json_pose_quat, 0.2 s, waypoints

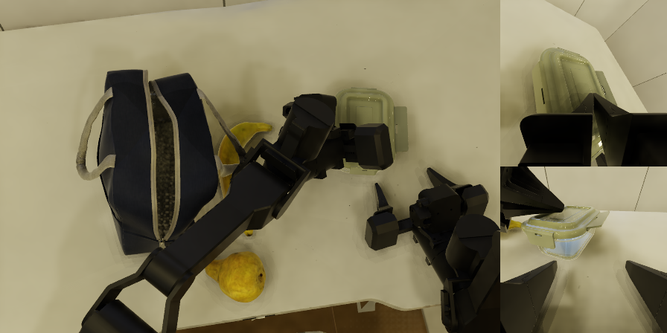R 395 -296 22, 95 15 -27, 16 -99 0, 86. L 467 -232 74, 46 -76 -45, -44 -64 63, 0. Camera 50 1 923, 41 -6 -91, -14 -99 0
{"right": {"position": [0.395, -0.296, 0.022], "rotation": [0.048, -0.796, -0.061, -0.601], "gripper": 0.086}, "left": {"position": [0.467, -0.232, 0.074], "rotation": [0.412, 0.846, -0.101, 0.322], "gripper": 0.000}}

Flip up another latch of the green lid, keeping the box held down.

{"right": {"position": [0.407, -0.286, 0.020], "rotation": [0.053, -0.797, -0.056, -0.599]}, "left": {"position": [0.465, -0.231, 0.064], "rotation": [0.404, 0.853, -0.103, 0.314]}}
